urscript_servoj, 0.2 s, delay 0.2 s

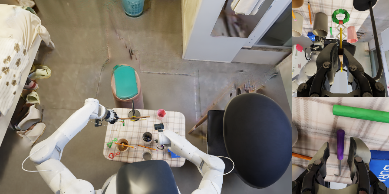R joints -47 -59 8 -82 -22 42 58, 379 -112 21, 12 3 -99, 21 -98 -1, 34. L joints 33 -39 -19 -85 -149 50 40, 455 198 246, 8 -50 -87, 99 15 0, 8. Camera 77 6 1433, 42 2 -91, 7 -100 2
servoj([-0.8279, -1.0325, 0.1342, -1.4227, -0.3772, 0.7354, 1.0051]) # right
rq_move(187) # right
servoj([0.5783, -0.6738, -0.3230, -1.4885, -2.5967, 0.8775, 0.7046]) # left
rq_move(240) # left

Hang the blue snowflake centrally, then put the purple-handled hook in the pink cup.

servoj([-0.7378, -1.2027, 0.1264, -1.1011, -0.3260, 0.6063, 1.2192]) # right
rq_move(186) # right
rq_move(255) # left
